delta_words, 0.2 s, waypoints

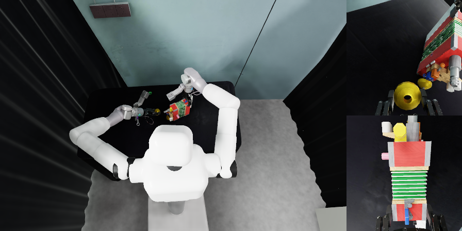R 94 1119 728, 0 100 0, -48 0 88, 60. L -124 1189 685, 66 65 38, 70 -35 -62, 50. Camera 1278, 0 88 48, 100 0 0

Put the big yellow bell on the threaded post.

R right 0 tipaway 0 close 40 L left 1 up 11 near 16 tipaway 2 ccw 2 tipright 9 close 42
